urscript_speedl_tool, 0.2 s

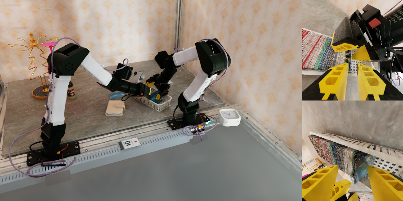R 12 634 1091, -46 85 23, 64 50 -58, 64. L -17 613 1055, 75 48 45, 65 -42 -64, 18. Camera 694, 0 53 85, 100 0 0

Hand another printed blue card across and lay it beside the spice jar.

speedl(in_tool([-0.002, -0.015, -0.018, 0.09, 0.02, -0.03]), a=5) # right
rq_move(97) # right
speedl(in_tool([-0.001, -0.002, -0.001, 0.01, -0.01, -0.01]), a=5) # left
rq_move(208) # left
